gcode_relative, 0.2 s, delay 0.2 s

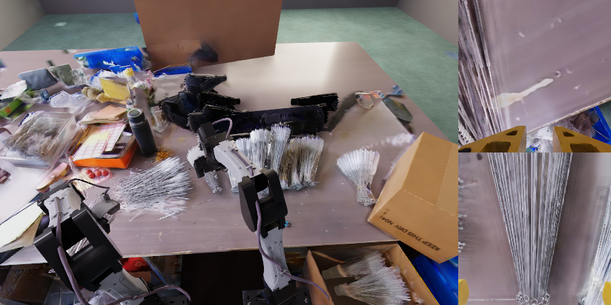R 449 0 113, 34 12 -93, 34 -94 0, 85. L 224 382 79, 1 -2 -100, -47 -88 1, 15. Camera -119 -34 854, 66 -4 -75, -6 -100 0

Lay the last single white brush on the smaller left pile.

T1 G91 G1 X0.0 Y0.0 Z0.0 A0.0 B0.0 C0.0 S83.9
T2 G91 G1 X28.6 Y-47.4 Z1.1 A0.6 B-0.1 C-11.8 S14.8
